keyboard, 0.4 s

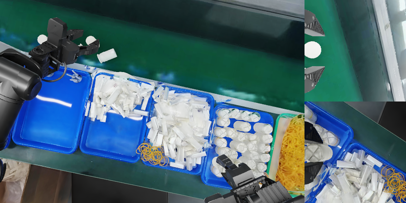R 253 733 -199, -1 100 -1, -38 0 92, 38. L -233 813 273, 33 77 55, 85 1 -52, 64. Camera 920, 1 100 3, 100 -1 0

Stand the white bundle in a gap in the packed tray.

R> f10 x12 L> a2 f9
